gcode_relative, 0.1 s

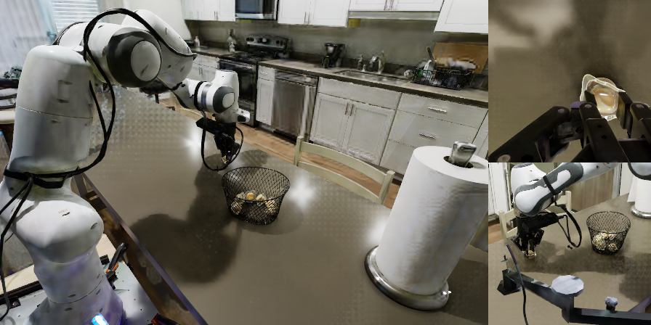R 605 195 17, -1 0 -100, 1 100 0, 23. Camera -2 -529 525, 61 63 -48, 72 -69 3

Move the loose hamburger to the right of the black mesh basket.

G91 G1 X0.1 Y0.4 Z-0.2 A0.2 B-0.1 C-0.1 S0.0
